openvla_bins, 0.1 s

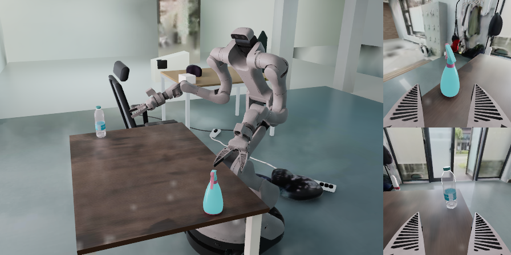R -398 -93 2261, -87 48 -8, -27 -33 91, 119. L 162 179 1508, -43 67 -61, -88 -16 44, 119. Base. Camera 838, 0 -94 -34

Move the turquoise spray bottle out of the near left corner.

128 128 128 128 128 128 253 128 128 128 128 128 128 252 131 126 129
